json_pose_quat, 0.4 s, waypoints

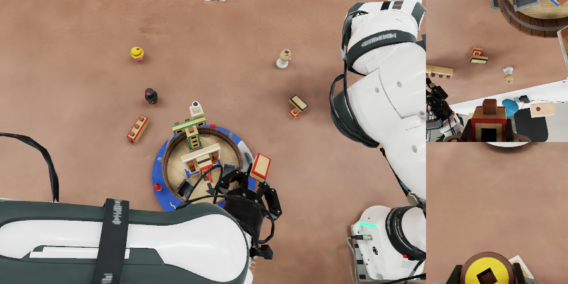R 388 -547 73, -71 -2 -71, -6 100 2, 52. L 113 -91 313, 78 -33 -54, 45 89 9, 32. Camera 0 1 849, 32 1 -95, 1 -100 0
{"right": {"position": [0.388, -0.547, 0.073], "rotation": [0.383, 0.030, -0.923, 0.000], "gripper": 0.052}, "left": {"position": [0.113, -0.091, 0.313], "rotation": [0.476, 0.223, 0.848, -0.071], "gripper": 0.032}}

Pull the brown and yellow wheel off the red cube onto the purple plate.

{"right": {"position": [0.388, -0.548, 0.048], "rotation": [0.390, 0.001, -0.920, -0.025], "gripper": 0.012}, "left": {"rotation": [0.475, 0.223, 0.848, -0.072], "gripper": 0.000}}
